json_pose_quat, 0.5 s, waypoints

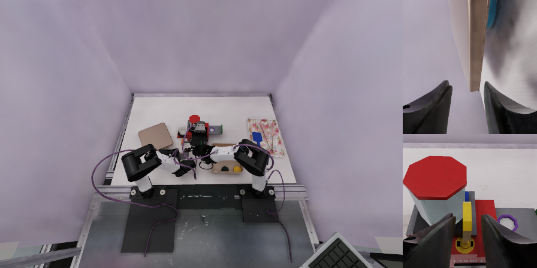R 347 14 158, 100 -6 -6, -6 -100 2, 29. L 225 242 68, 84 48 -25, -23 -11 -97, 40. Camera -164 14 945, 51 -1 -86, 0 -100 1
{"right": {"position": [0.347, 0.014, 0.158], "rotation": [0.028, 0.729, -0.015, 0.684], "gripper": 0.029}, "left": {"position": [0.225, 0.242, 0.068], "rotation": [0.533, -0.679, 0.404, -0.304], "gripper": 0.040}}

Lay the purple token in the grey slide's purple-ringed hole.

{"right": {"position": [0.342, 0.015, 0.164], "rotation": [0.021, 0.727, -0.017, 0.686], "gripper": 0.030}, "left": {"gripper": 0.038}}
